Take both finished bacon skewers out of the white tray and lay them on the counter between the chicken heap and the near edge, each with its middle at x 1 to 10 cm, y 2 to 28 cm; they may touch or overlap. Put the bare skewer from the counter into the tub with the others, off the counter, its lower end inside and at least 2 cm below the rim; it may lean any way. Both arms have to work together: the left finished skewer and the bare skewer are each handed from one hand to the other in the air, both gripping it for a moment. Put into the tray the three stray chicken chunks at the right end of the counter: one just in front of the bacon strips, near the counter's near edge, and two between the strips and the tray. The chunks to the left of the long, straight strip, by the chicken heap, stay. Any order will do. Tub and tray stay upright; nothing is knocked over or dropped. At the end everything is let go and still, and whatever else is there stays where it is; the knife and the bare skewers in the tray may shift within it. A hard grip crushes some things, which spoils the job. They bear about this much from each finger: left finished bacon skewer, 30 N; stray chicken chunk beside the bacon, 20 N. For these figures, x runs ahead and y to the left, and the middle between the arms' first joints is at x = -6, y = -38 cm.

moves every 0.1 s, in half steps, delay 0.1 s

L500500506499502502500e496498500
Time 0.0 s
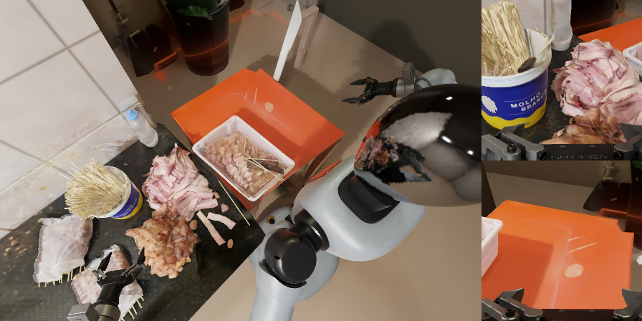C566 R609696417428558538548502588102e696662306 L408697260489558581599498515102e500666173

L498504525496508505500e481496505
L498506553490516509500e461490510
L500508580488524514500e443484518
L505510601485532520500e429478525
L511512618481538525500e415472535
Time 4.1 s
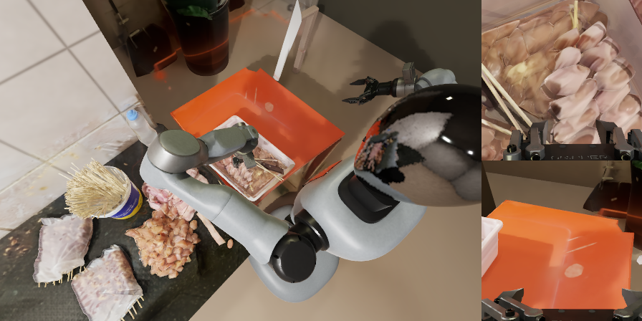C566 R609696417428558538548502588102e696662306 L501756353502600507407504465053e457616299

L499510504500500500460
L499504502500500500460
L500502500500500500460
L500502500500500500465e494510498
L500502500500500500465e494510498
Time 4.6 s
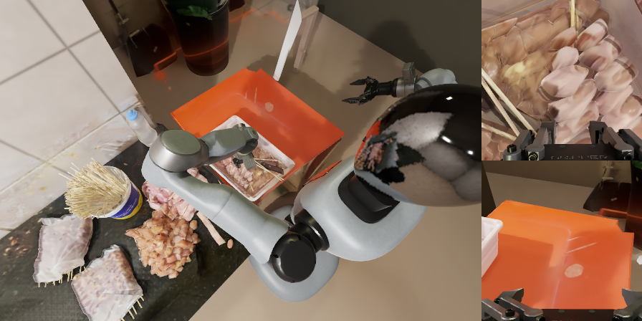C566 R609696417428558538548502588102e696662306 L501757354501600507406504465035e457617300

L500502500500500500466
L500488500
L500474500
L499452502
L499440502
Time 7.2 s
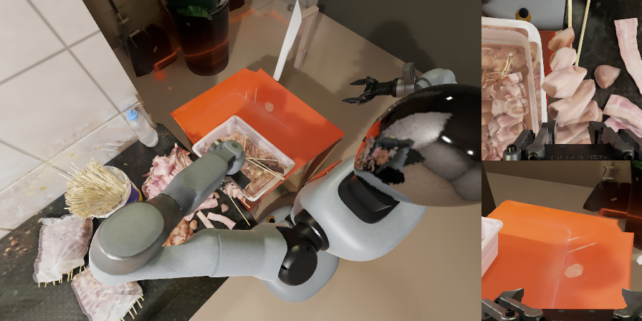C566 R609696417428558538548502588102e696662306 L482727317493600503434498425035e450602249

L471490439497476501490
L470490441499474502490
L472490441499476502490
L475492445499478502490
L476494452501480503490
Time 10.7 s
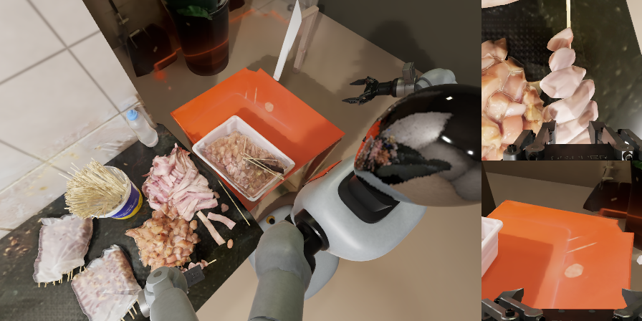C566 R609696417428558538548502588102e696662306 L446732232489599504546509411034e498586195

L476538443502494501490
L476540443503496503490
L474540446
L477540450501496503490
L476540454
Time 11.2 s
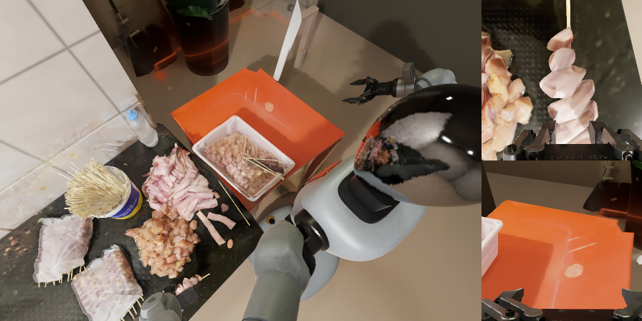C566 R609696417428558538548502588102e696662306 L441741221487599506548511413034e494589194

L484536465
L487532478501498503490
L494528489
L499526493e474512507
L498514499500500500518e480506507
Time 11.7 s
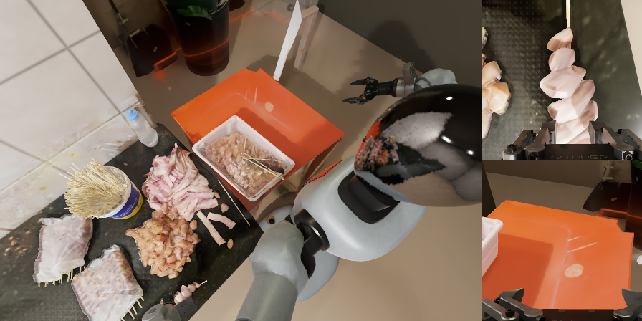C566 R609696417428558538548502588102e696662306 L438750215486599507549513414034e488594192

L499506497498500499518
L497502497498500499515
hold
L499486497
L500472500
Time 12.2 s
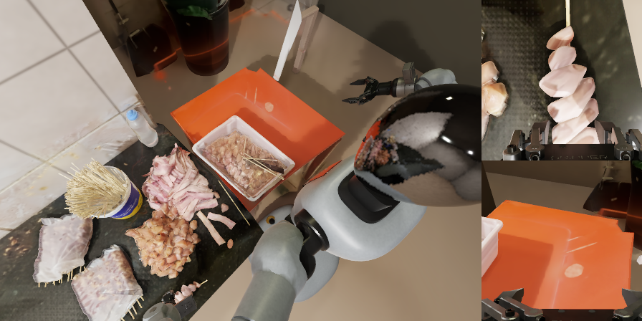C566 R609696417428558538548502588102e696662306 L438751215486599506549512413051e488593194

L498456499
L499448502
L500444500
L502444501
L502468501
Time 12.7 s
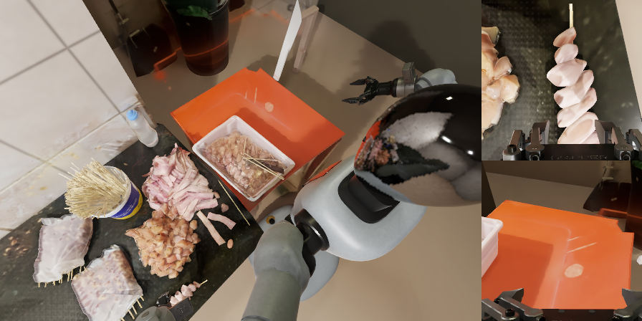C566 R609696417428558538548502588102e696662306 L437739214486599506549512414051e494587195

L499492502e501490509
Le494496509
hold
hold
R497500501e500500504
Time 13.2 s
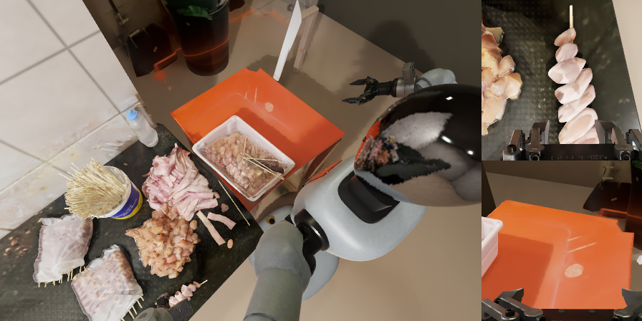C566 R609696417428558538548502587102e697661307 L437736214486599506549512413051e496585197

R489502500501494496500e503496514
R478506500503488493500e506492533
R467508502502482490500e510486549
R456512502503478486500e510482566
R448516501505472483500e508480581
R439518497506466481500e504476592
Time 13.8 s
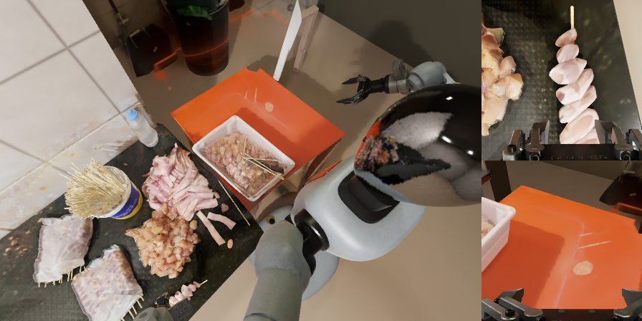C566 R599699417429565528532495595102e698658321 L437737215486599506549512413051e496585197

R431520496508464480500e499472605
R423524493509460478500e490470615
R417528486510454476500e480470625
R414530483510452474500e466468633
R410534477512450475500e452468636
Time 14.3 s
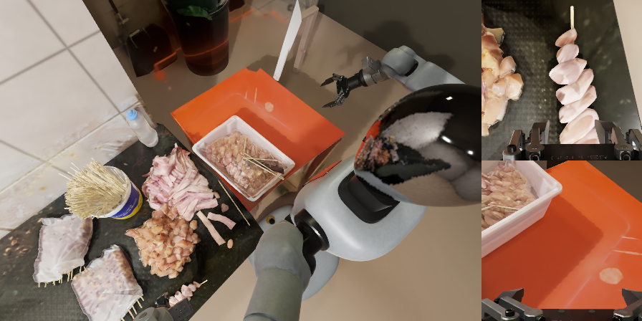C566 R580705415438578508492483598102e693651350 L437737215486599506549512413051e496585197

R406534471515448474500e438468637
R405536464515446474500e421470637
R401536456514442476500e405474634
R401538452516442476500e391478626
R403538446519442475500e376478616
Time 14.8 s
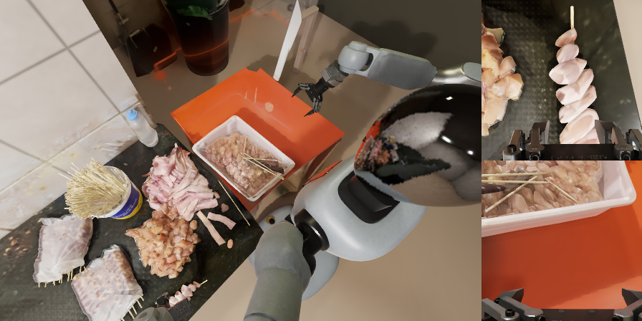C566 R558714407455589495447478582102e676645380 L437737215486599506549512413051e496585197

R402538437520442478500e363482604
R403538431518442481500e356488589
R406538423518440481500e347492574
R407536420519442484500e342496559
R410532412520444487500e343500542
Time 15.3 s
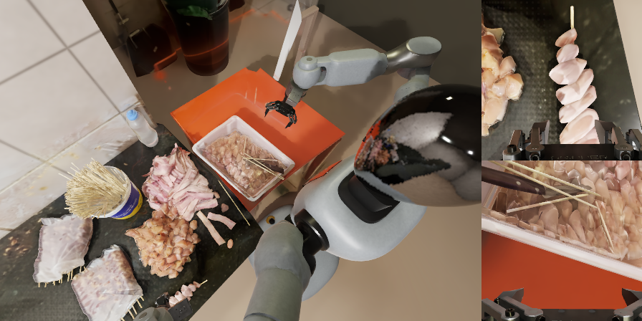C566 R531724388477597495408480533102e636641404 L437737215486599506549512413051e496585197

R417530406520446489500e345504526
R420528403518448492500e348506512
R427524404517452494500e356508498
R436520403515454495500e364510489
R440518403514458497500e375510480
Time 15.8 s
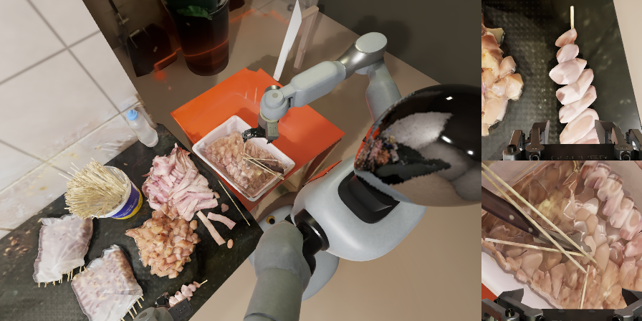C566 R511730365484599504402485485102e600642407 L437737215486599506549512413051e496585197

R449514408513462499500e386510473
R458512412513466499500e401510469
R464510423511470500500e414510468
R469508432508476501500e430508470
R479506446506482500500e446508474
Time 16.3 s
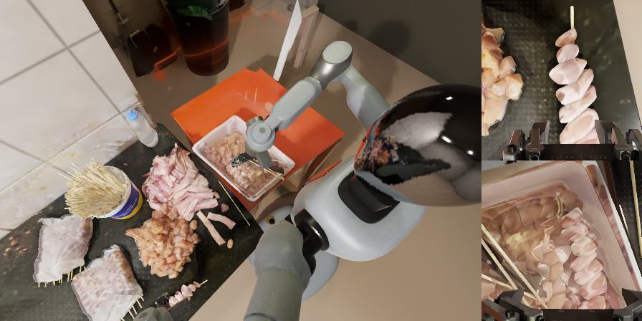C566 R500732344481598510411487456102e576644401 L437737215486599506549512413051e496585197

R486504460504486500500e463506481
R492502477502492501500e478504489
R495500491e491502494
hold
hold
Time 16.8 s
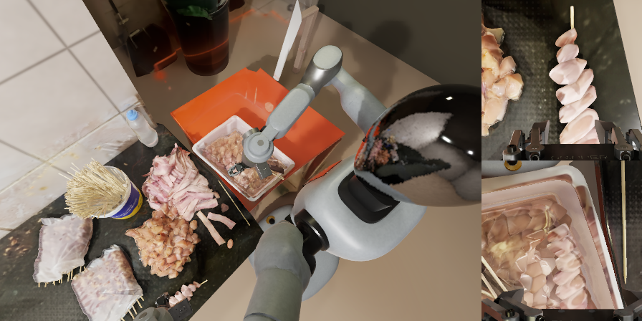C566 R498733339481598511414488450102e569644398 L437737215486599506549512413051e496585197

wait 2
R498510499502500501492
R496520500504502501492
R499526502504504500484e479468487
R499526504504506500484e477458487
R497522512506504500484
R500524506504504500484
